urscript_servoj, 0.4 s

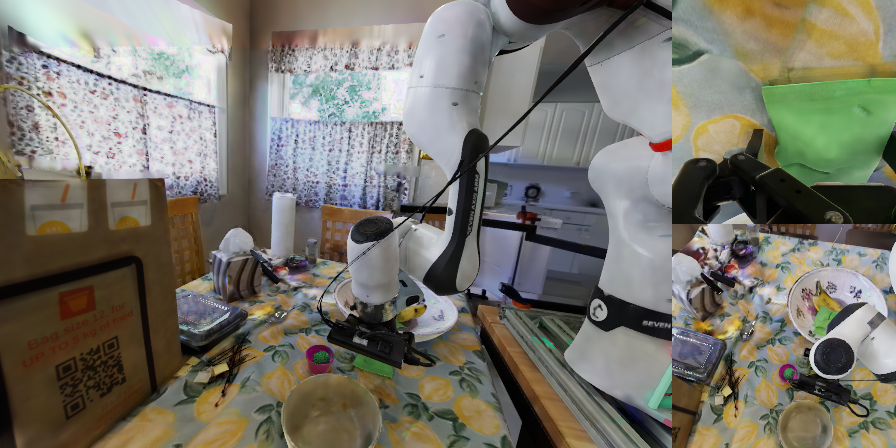R joints 8 36 -15 -141 -50 164 151, 384 -85 5, -11 -35 -93, 96 -28 -1, 87. Camera 413 462 414, 16 -97 -20, -98 -18 8
servoj([0.1465, 0.6300, -0.2549, -2.4593, -0.8663, 2.8692, 2.6273])
rq_move(0)

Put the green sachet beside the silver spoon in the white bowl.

servoj([0.1448, 0.6258, -0.2526, -2.4603, -0.8578, 2.8654, 2.6255])
rq_move(116)
